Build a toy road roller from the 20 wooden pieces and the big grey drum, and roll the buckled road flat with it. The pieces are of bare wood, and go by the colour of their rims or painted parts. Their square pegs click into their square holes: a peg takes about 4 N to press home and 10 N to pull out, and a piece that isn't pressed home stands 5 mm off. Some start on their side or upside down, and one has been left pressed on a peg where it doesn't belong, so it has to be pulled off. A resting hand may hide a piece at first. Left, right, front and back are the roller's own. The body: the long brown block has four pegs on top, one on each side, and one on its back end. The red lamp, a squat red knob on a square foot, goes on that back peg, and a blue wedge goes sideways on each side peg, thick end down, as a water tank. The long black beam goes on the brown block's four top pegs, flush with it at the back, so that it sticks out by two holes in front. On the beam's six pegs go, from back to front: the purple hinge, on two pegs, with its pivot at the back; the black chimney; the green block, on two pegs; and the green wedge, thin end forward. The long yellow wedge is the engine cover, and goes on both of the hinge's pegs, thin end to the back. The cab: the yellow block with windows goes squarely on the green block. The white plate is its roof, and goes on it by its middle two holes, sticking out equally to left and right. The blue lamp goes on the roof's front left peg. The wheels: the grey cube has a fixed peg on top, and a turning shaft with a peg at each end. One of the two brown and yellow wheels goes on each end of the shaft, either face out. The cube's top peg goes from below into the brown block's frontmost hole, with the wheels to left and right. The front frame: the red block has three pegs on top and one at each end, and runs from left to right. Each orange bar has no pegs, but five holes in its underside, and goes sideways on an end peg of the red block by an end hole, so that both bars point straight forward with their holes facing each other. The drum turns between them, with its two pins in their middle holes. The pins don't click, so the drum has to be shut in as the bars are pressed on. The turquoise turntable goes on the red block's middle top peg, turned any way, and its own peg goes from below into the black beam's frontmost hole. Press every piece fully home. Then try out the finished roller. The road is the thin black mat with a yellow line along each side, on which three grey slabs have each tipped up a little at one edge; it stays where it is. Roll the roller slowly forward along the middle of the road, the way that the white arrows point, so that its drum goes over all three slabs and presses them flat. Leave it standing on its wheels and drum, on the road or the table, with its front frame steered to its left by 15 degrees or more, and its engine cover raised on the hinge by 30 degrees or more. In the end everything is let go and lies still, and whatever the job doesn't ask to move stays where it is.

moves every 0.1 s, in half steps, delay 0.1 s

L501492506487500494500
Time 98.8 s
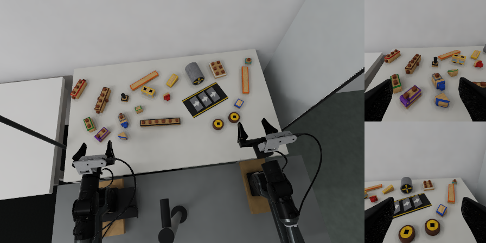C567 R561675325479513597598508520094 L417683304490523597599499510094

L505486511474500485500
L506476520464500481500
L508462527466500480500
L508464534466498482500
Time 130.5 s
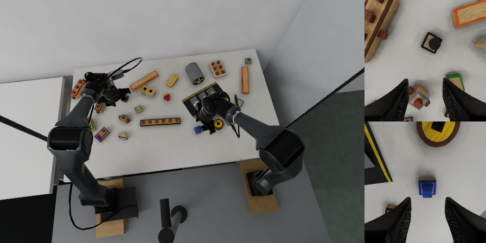C567 R516710333480598492540500408049 L423707360503599513593493535048

L501502539514528504500
L501502539514526504500
L501500539514526504500
L499500538514526504500
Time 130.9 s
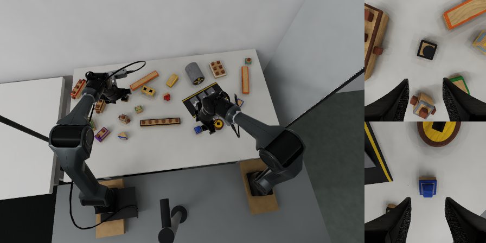C567 R516710333480598492540501408049 L423708363502599516598495517048

L499498538514526504500
L501498539514526504500
L502496533513518502500
L502494533513516502500
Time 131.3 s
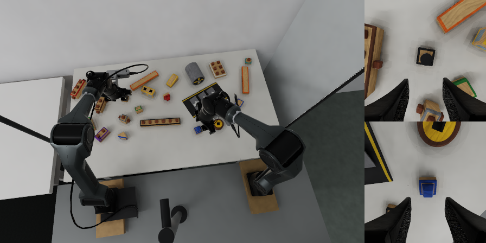C567 R516710333480598492540501408049 L422710366502598518600497504048

L501496534515518503500
L501494532513516502500
L501494534513518502500
L500494536514518504500
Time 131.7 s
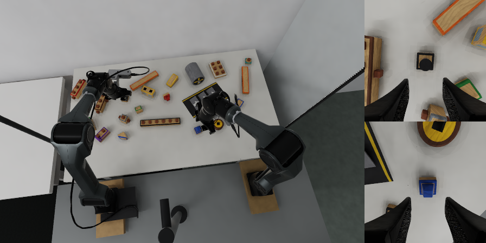C567 R516710333480598492540501408049 L422710367502598520600498496048

L501492534515514503500
L502490530513508502500
L502490526512504501500
L503490524510502499500
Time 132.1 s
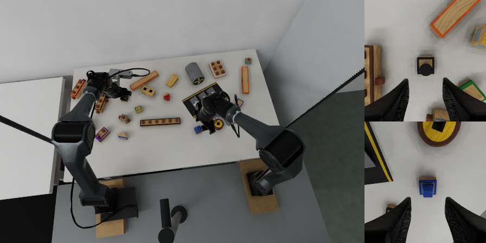C567 R516710333480598492540501408049 L422711369502598521599500489048

L503490524510502499500
L503488524510502499500
L502490518508500498500
L502494511
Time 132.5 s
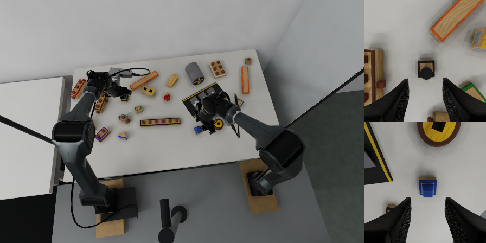C567 R516710333480598492540501408049 L422710370502597523599500488048

L503496507
L502498504
hold
hold
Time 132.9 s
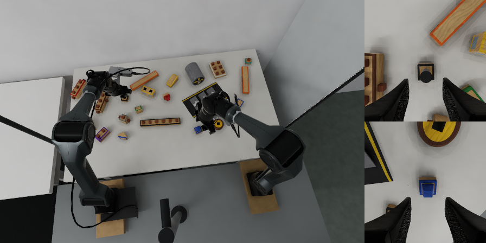C567 R516710333480598492540501408049 L422710371503597525599500488048

hold
L502522504
L504538508
L504544508
L503544502
L503538499
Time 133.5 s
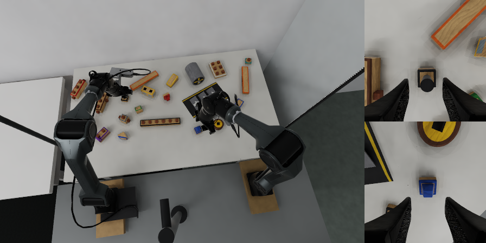C567 R516710333480598492540501408049 L422715373503597526599500489048

L503532499
L503526499
L504520498
L505520496
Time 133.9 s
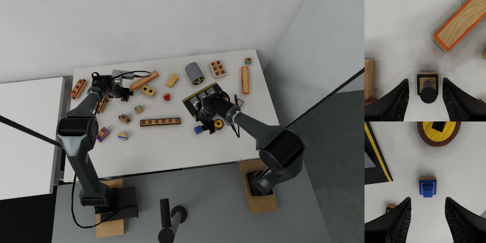C567 R516710333480598492540501408049 L422720374503597526599500489048

L505520496
L505520496
L505516496
L504512493
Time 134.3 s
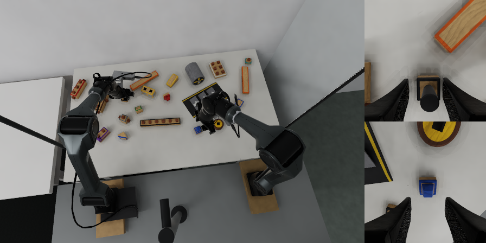C567 R516710333480598492540501408049 L422722375503597526599500489048

L504510493
L504506493
L504506493
L504504493
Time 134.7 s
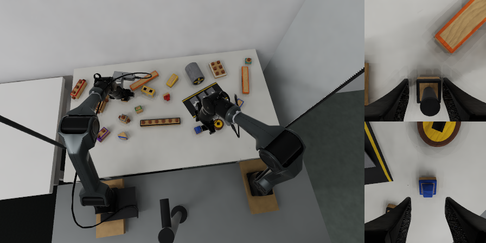C567 R516710333480598492540501408049 L422723375503597526599500489048

L504504493
L504502493498500499460
L505500496500502500460
L504498498500502500467
L503498499500502500471
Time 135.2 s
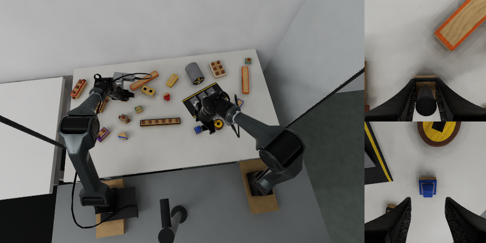C567 R516710333480598492540501408049 L422724374503597525599500489030

L503498499500500500471
L503498499500500500471
hold
hold
hold
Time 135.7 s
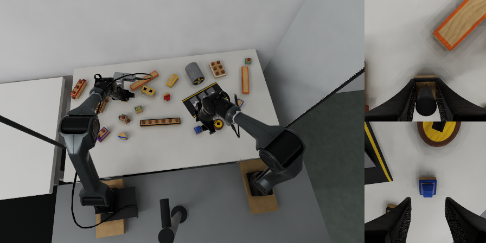C567 R516710333480598492540501408049 L422724374503597525599500489030

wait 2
L506464494501504498490
L513432492501508498490
L531426482500524500490
L544438476502538501490
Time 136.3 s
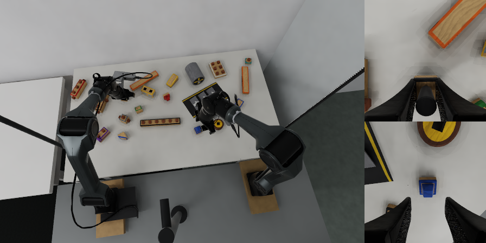C567 R516710333480598492540501408049 L424719373504597525599499487030

L555456471502546501490
L558472466502550501490
L556482463500548500490
L554484461501548498490
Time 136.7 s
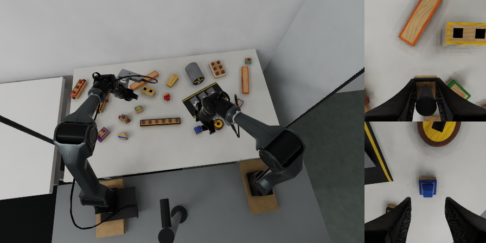C567 R516710333480598492540501408049 L432711369510596525593500463030

L553486463503548499490
L553488463504548498490
L553492460504548498490
L553494460504548498490
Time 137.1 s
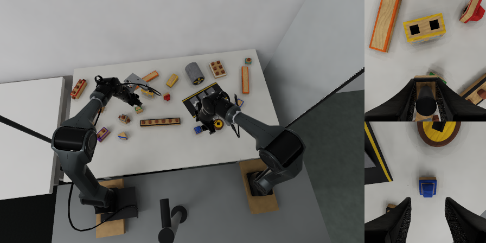C567 R516710333480598492540501408049 L442708361518596523578500437030

L551496462507548497490
L553498463508548496490
L551502462509548497490
L550504464509546497490
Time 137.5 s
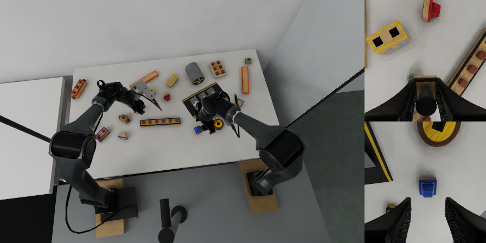C567 R516710333480598492540501408049 L449707355524595521560502420030

L546508463509544497490
L545508465509540497490
L538510468508536496490
L533510472508530496490
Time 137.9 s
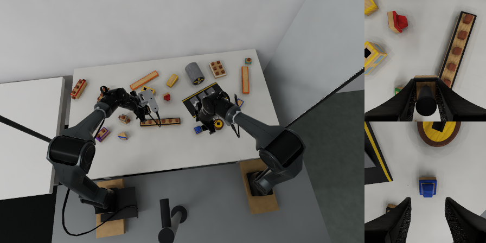C567 R516710333480598492540501408049 L456707349530593520539507408030

L528510475505526496490
L526510479505522496490
L523512479502520497490
L523512479502520497490
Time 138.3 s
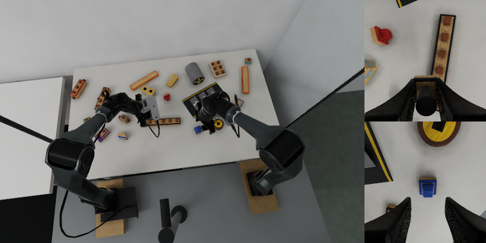C567 R516710333480598492540501408049 L460708345534592519524511404030

L523514479502520497490
L523516477502520497490
L517514485501512496490
L512518489498508496490
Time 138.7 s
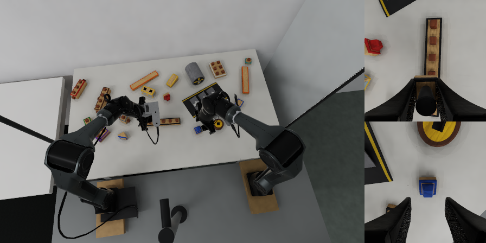C567 R516710333480598492540501408049 L463709342536591519513515402030

L510522492
L510524492497504498490
L510528492
L508530491495504497490
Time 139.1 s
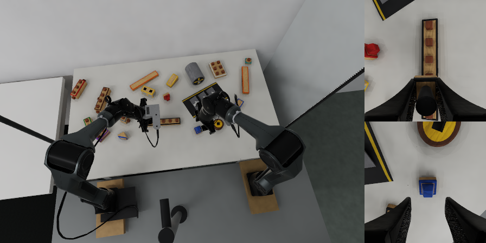C567 R516710333480598492540501408049 L464710341537591520510517402030

L508532491495504497490
L507528493492502497490
L506526494492500497490
L504522493491500499490
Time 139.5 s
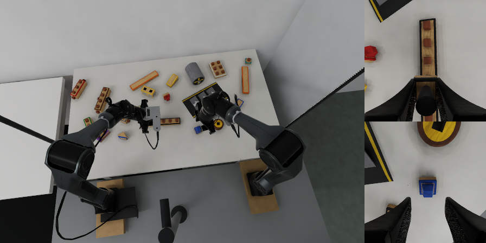C567 R516710333480598492540501408049 L464712341538590520508519402030

L504520493491500499490
L504520493491500499490
L504520493491498499490
L503516495492500497490
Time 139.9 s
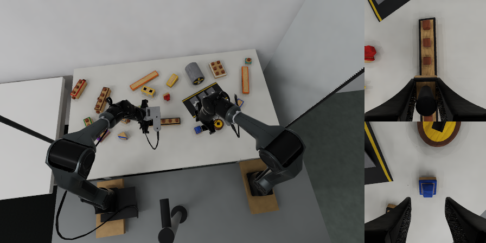C567 R516710333480598492540501408049 L464713340538591519508517402030

L503508495495500497490
L502504497
L500500500
hold
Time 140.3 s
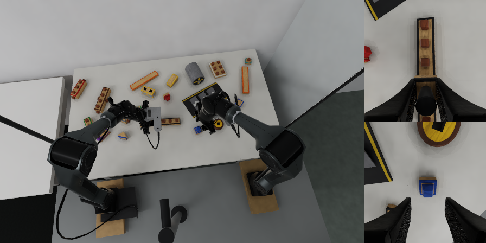C567 R516710333480598492540501408049 L465714340539590518509516402030

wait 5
L497504501500498500490
L494508501498496499490
L494510501
L494512501
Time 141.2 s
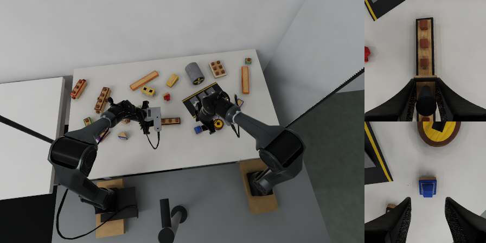C567 R516710333480598492540501408049 L465715340539590517509515402030

L496512499
L496512499
L496512499
L496512499
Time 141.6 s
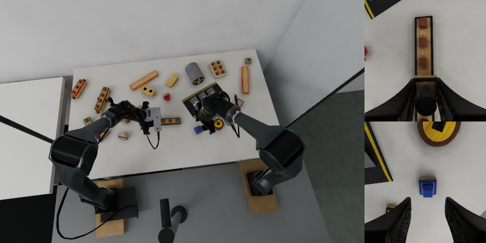C567 R516710333480598492540501408049 L465716340540590516509514401030

L496512499
L496512499
L496510499
L496506499
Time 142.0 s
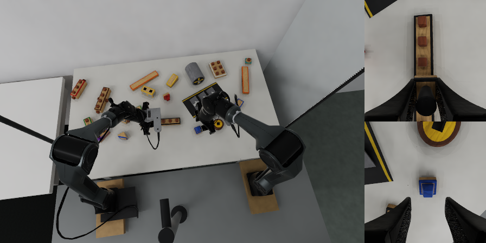C567 R516710333480598492540501408049 L465717340540590516509514401030

L496506499
L496506499
L496506499
L496506499
L496506499
L496506499
L498502503
L500498507
L503498507
L506498509
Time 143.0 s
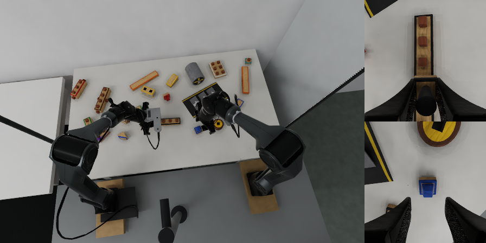C567 R516710333480598492540501408049 L465717340540590517510514401030

L506498509
L508498510
L509500508
L509500508
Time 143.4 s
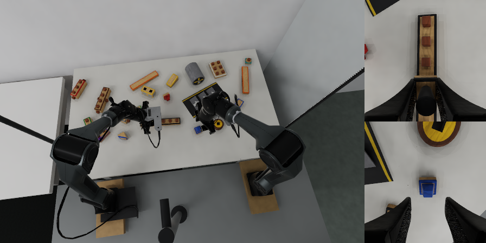C567 R516710333480598492540501408049 L465717341540590517511514402030

L508502506499504502490
L507500507498502503490
L508500506493502507490
L507502504488502511490
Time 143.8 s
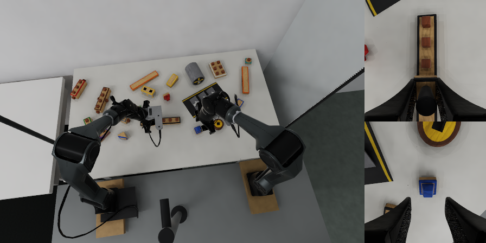C567 R516710333480598492540501408049 L465718342539591516511513401030

L506504502484502513490
L506506499483502515490
L504506498482502517490
L503506495482502517490
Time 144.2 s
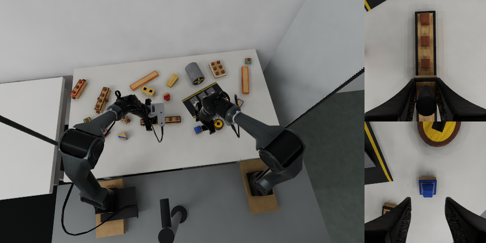C567 R516710333480598492540501408049 L466718343533594508510505401030

L499518487484502513490
L495528482488502511490
L494528480490504508490
L493532478490504508490
